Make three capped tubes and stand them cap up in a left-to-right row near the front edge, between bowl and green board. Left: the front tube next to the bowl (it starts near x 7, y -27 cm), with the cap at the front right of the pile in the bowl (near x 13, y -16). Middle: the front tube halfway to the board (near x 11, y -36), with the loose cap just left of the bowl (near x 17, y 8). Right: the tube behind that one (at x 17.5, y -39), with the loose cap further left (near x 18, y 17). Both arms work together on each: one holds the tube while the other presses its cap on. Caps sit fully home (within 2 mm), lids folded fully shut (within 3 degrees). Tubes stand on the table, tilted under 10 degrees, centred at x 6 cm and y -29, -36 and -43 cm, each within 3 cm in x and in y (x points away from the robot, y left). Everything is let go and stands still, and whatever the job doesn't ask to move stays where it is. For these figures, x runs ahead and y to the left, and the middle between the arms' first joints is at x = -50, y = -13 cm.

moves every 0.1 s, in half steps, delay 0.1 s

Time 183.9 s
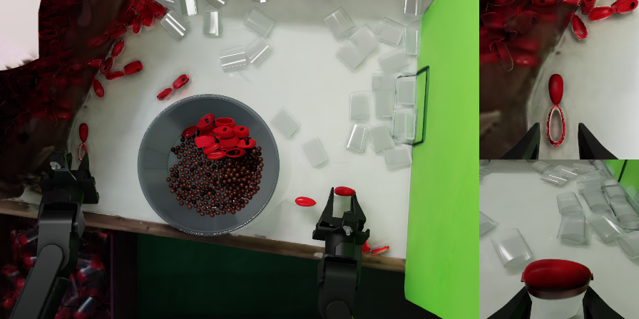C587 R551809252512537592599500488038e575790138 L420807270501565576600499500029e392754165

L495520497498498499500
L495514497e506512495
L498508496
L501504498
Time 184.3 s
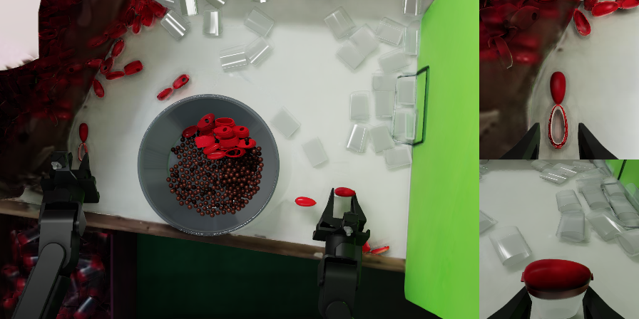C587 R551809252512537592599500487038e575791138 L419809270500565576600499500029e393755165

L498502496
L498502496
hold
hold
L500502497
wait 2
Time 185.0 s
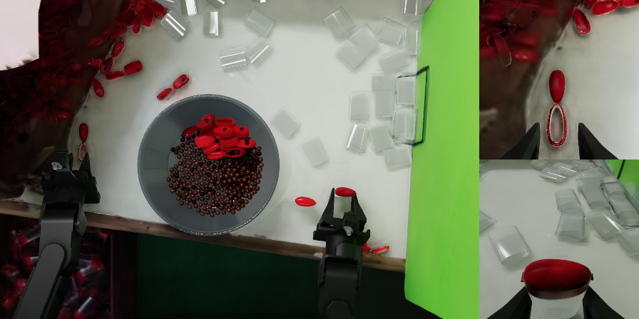C587 R552809252512538592599500487038e575791138 L419809270500565576600499501029e394756164

hold
R497496500 L499504504499498502505
R493494503 L499508509500496503505
R494500501 L503510510499496502507
R496508499 L503510507498498503505
R497512498 L500508507
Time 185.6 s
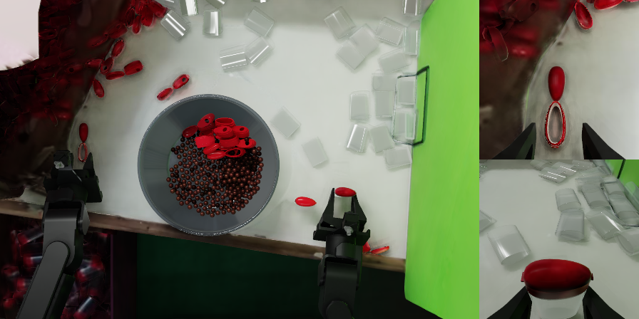C587 R552809252512537592599500487038e575791138 L420812270499566575600499502036e395757165

R497514498 L497502508
R496514499 L499496509
R497518498 L499492509
R497520498 L499492509
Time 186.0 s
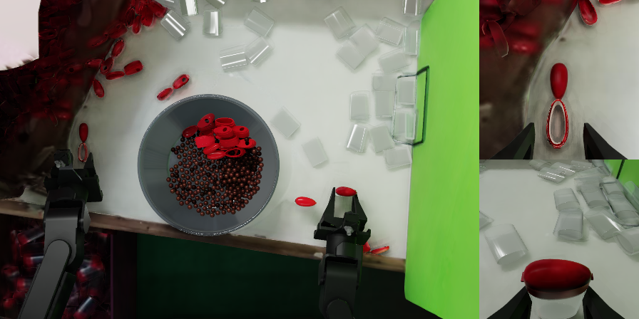C587 R552810252512536592599500487038e575791138 L419813270498567574600500504037e396757166

R500500500500500500500 L500500500500500500500
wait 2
L502494504
L501496508
L500500510
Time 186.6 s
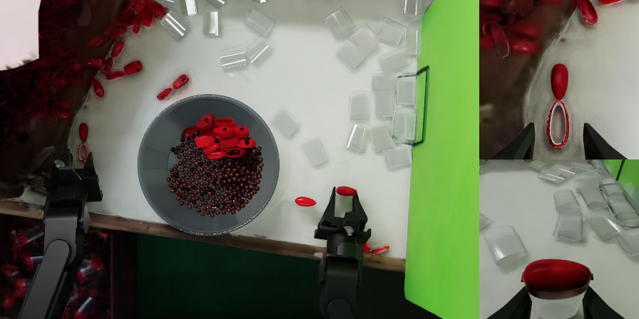C587 R552810253512535593599500487038e575791138 L419813270498567574600500503037e396757166

L500508507
L499510504
L500510503
L500512500
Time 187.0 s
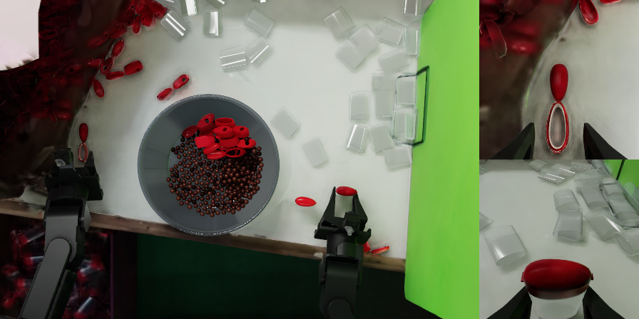C587 R552810253512536593599500487038e575791138 L419814271498567574600499503037e397758166

L500516500
L500518500
L500520500
L501520498
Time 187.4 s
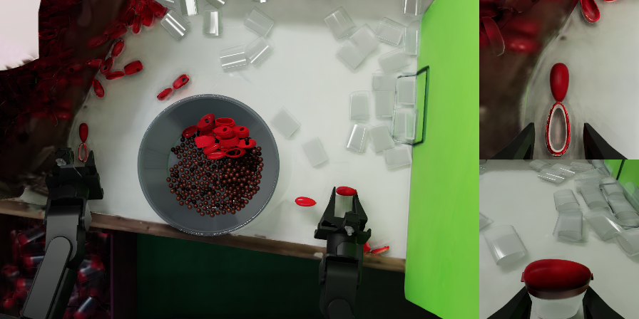C587 R552810253512536593599500487038e575791138 L419816271498566575600499503037e398758167

L501518498
L501514498
L500510497
L500508497
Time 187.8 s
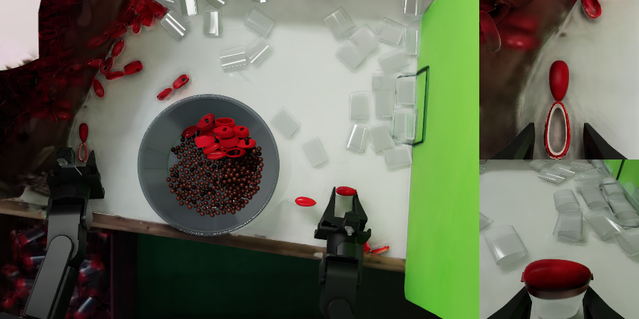C587 R552810253512536593599500487038e575791138 L419817272498566575600499504037e398758167

L501508498
L501508498
L501508498
L501506498
L501506498
R502500501500500500519 L501506498497500500475
R502500501501500498519 L501506498497500500475
R501492488501500498511 L506504499500502500487
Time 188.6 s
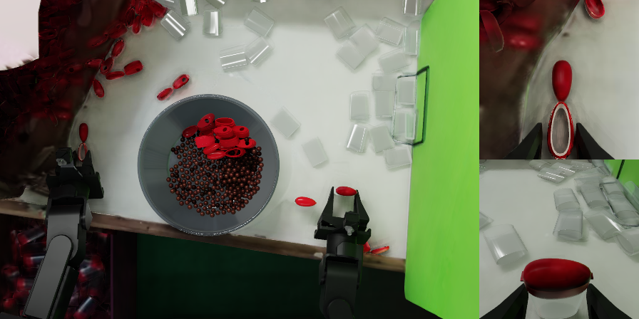C587 R552811253512536592599500487050e575791137 L418818272497566575600500504022e398758167

R498486474 L506504495500502500495
R495478462 L503502495500500500495
R493470458 L502502494500502500495
R494464459 L499484487499502502505
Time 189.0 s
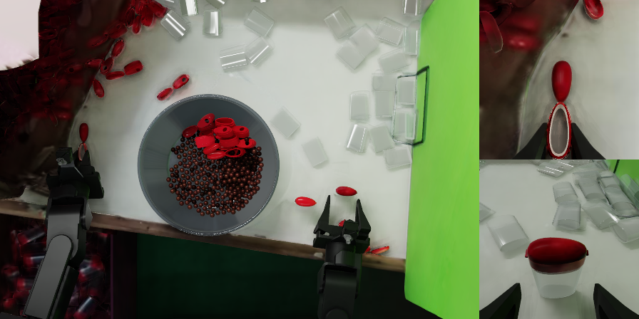C587 R552810247513538592599499486056e575792133 L419817272497566575600500504018e398758167

R493464458 L493466478
R490438476514496488492 L493436478505508503500
R487414491524498476492 L485418482507514507500
R482406497527496475487 L495398489508522510500
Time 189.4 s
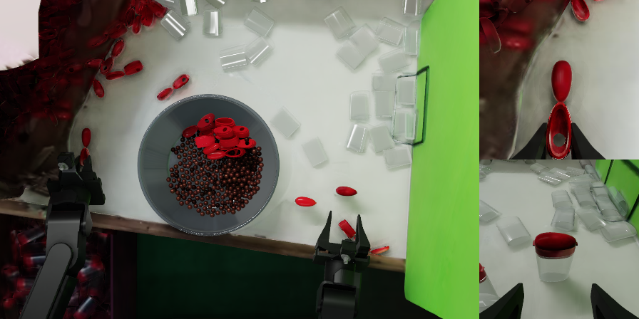C587 R551802240516532593599493486050e577792128 L420811268499567574600500501018e394757164

R478414497526496474491 L506386492509528511500
R484418498527496472488 L513370499511532512500
R482422502527496475492 L508366499512532514500
R487424505527496472488 L514380498512532514500e463452491
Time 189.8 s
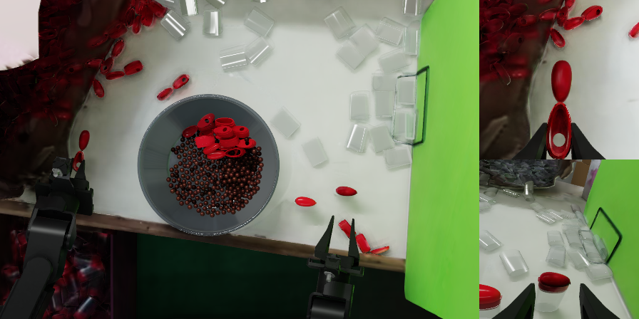C587 R548788239519513597596475484032e578792129 L423792266510565575598507481018e385748162

R485432507524496473492 L519396494508532516500e473460493
R487436508524496473495e506494516 L535412495508530513500
R484442508526496474500e504494515 L539410500511530515500
R488454506523496477500 L546428501510530514500
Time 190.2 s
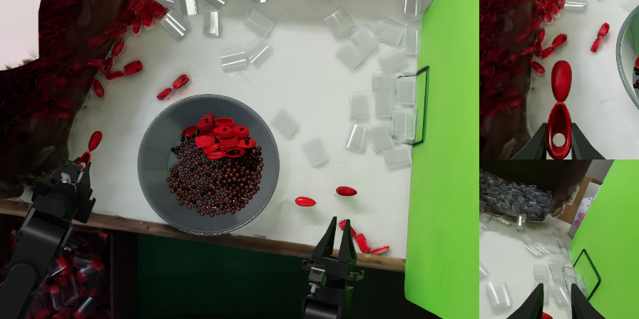C587 R546776239518492598589459481021e580791131 L430775265522564574589518458018e381741162

R486464510519496477500 L553450498507526515500
R493474510514498480500 L544474497504520512500
R495476511514498480500 L561474497505524511500
R490470510520496475500 L576472500507528515500
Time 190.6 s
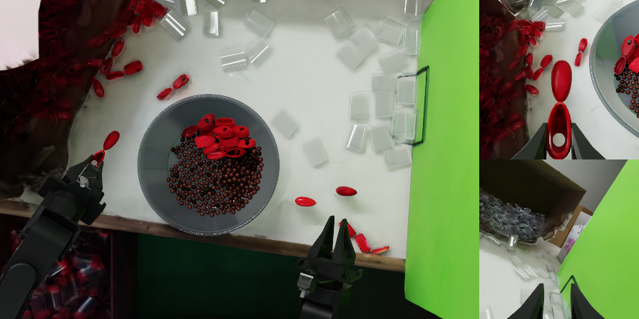C587 R543770240514478597583449477020e580790134 L438767265528564571579527445018e382736166

R492482511514496483500 L563474501505522511500
R494486513513498482500 L562476499503522510500
R490482510517496475500 L563478498505524513500
R494486513514496480500 L558478501505520511500
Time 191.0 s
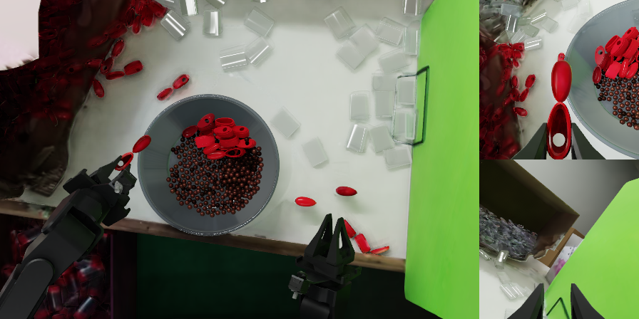C587 R540766241508466594576441472020e581789136 L451764264535565567566535433018e386733171

R497488515514498480500 L560478501503522510500
R491486513517496475500 L559480503504524515500
R492492514512498479500 L547480506504518512500e529492528
R495492514512498479500 L555478505503518510500e534492529
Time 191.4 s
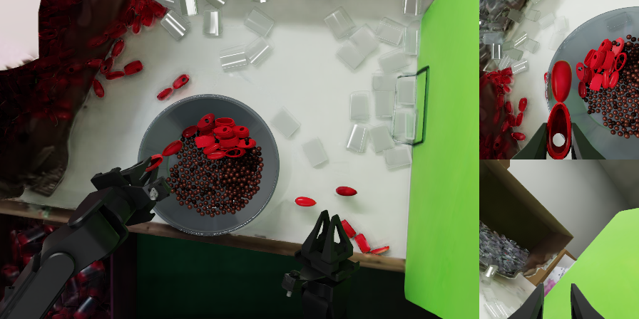C587 R539764242500456590568434467020e582787139 L464760263540567562549542424018e391730177

R491488513516496477500 L560478505505522511500
R495490514514498480500 L549476507505518511500
R497490515515498479500 L553472508505518511500
R491490513517496475500 L558480504504524515500
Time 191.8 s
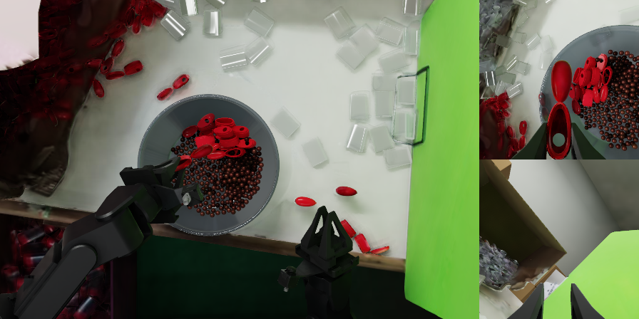C587 R537763243492448585559429462020e583786142 L476757263544569557534546418018e399727183

R495492514514496480500 L550486506504518512500
R496490517512496479500 L554478506505518511500
R491488516516498474500 L555482505502522514500
R496486517514498480500 L547482509504518512500
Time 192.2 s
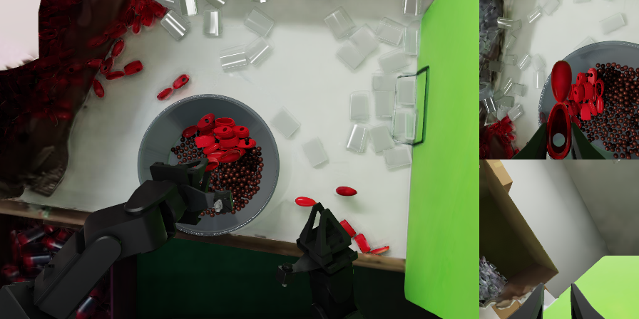C587 R534762245482441579550425456020e583784146 L488754262547573551516550415018e407721189

R493486520513496482500 L553476508505518511500
R489482519516496477500 L553482505502522514500e556470525
R493484520512498479500 L547482509504516512500
R497482522511498481500 L551478507503514507500
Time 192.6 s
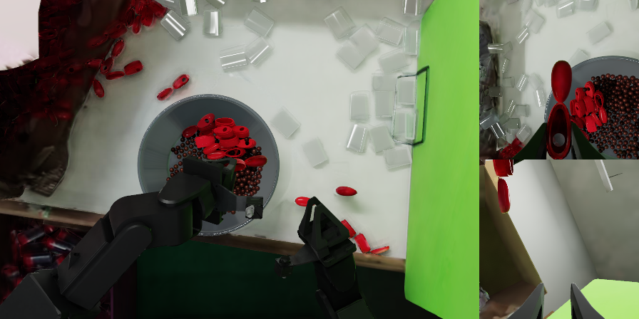C587 R532759247472437572541424449020e583781151 L499751262547576544497552415018e417715194

R495482518512496479500 L537482507504516508500
R495480521510496482500 L531482512503512510500
R497482518509498487500 L527488507503510510500
R499488512507498490500 L519490508504506505500
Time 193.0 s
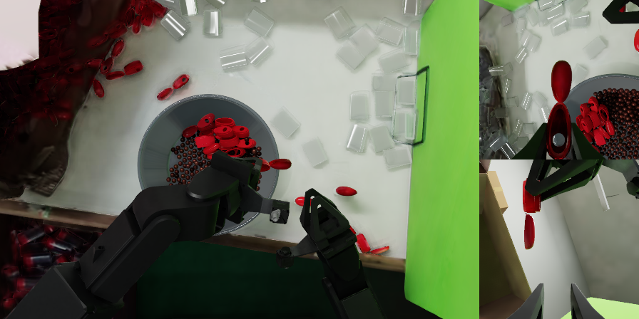C587 R530757250463436567534424445020e584778155 L508748262549578540484553417018e425710197

R495490514 L505494506
R491486513 L494498508
R492484511501500498500 L494498505
R490484510 L495496504
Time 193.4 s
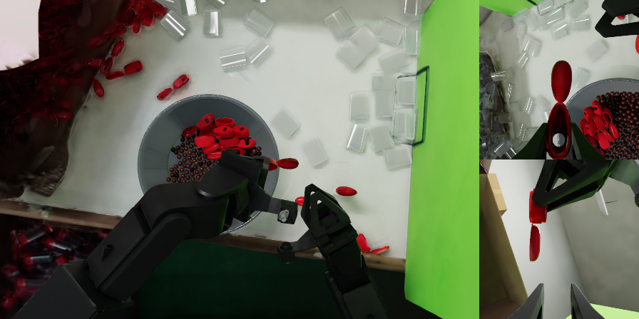C587 R530756252461436566531423444020e584777157 L510748262549578539482553417018e428709197

R489482509 L495496504
R487480508 L495496504
R489480509 L495496504
R488482511 L495496504
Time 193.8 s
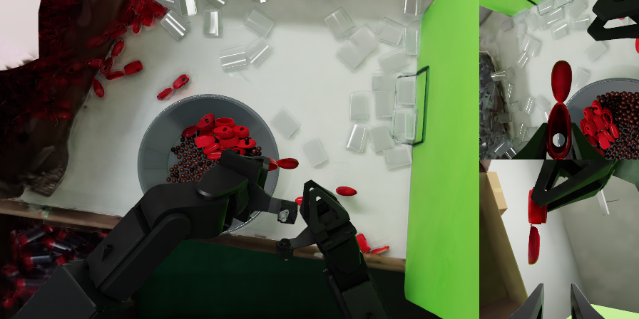C587 R529754254462436567531423444020e583777158 L510748262549578539482553417018e428709197

R489484509 L496498502
R492488504 L496500502
R493492503
R493494503
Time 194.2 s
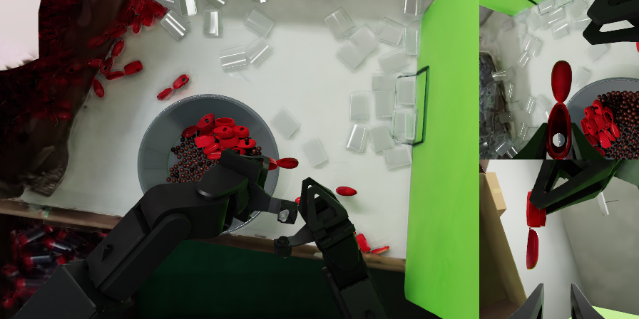C587 R528753254462436567531423444020e583776159 L510747263549578540482553417018e428708197

R493492503
R493492503
R494492501
R494492501
R494492501
R494492501
R494492501
R494492501
R496492502
R498494503
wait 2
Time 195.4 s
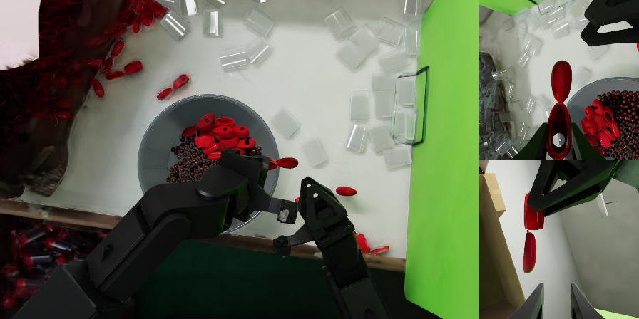C587 R528752255461436566531424444020e583776160 L510747263548578540482553418018e428708197

hold
R493488507500502503500
R487474515499504504500
R479468519498504506500
R480466518499506504500
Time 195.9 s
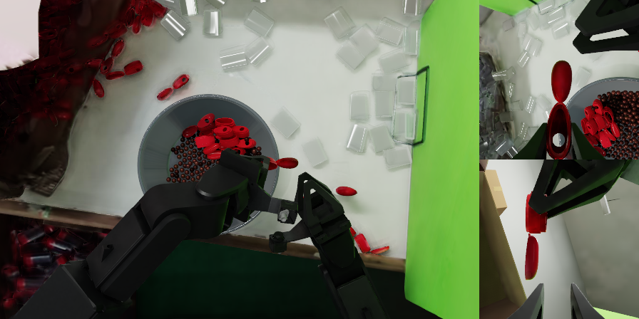C587 R526751257463436568531423444020e581775161 L510747263548578540482553418018e428708197

R482480515500504503505
R485490514502502504505
R486508517500502503513
R483522520499500502511
